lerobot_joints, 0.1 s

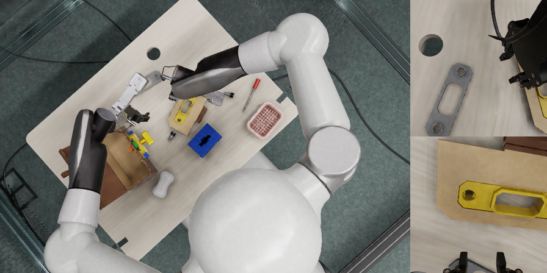R joints 73 30 -111 -80 -65 -38 30, 436 -110 59, 18 12 -98, -48 88 2, 33. L joints -65 24 91 -68 -34 38 -40, 463 27 104, 6 -40 -92, -98 -19 1, 69. Camera 182 -22 1421, 5 -4 -100, -67 -74 0
{"right_j1.pos": 73.2, "right_j2.pos": 30.1, "right_j3.pos": -111.2, "right_j4.pos": -80.1, "right_j5.pos": -65.2, "right_j6.pos": -38.0, "right_j7.pos": 30.3, "right_grip.pos": 48, "left_j1.pos": -65.5, "left_j2.pos": 23.7, "left_j3.pos": 91.3, "left_j4.pos": -67.8, "left_j5.pos": -34.4, "left_j6.pos": 37.8, "left_j7.pos": -39.8, "left_grip.pos": 99}

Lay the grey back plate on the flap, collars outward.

{"right_j1.pos": 74.1, "right_j2.pos": 28.1, "right_j3.pos": -111.5, "right_j4.pos": -74.9, "right_j5.pos": -70.6, "right_j6.pos": -37.9, "right_j7.pos": 23.6, "right_grip.pos": 46, "left_j1.pos": -65.5, "left_j2.pos": 23.7, "left_j3.pos": 91.3, "left_j4.pos": -67.8, "left_j5.pos": -34.4, "left_j6.pos": 37.8, "left_j7.pos": -39.8, "left_grip.pos": 100}
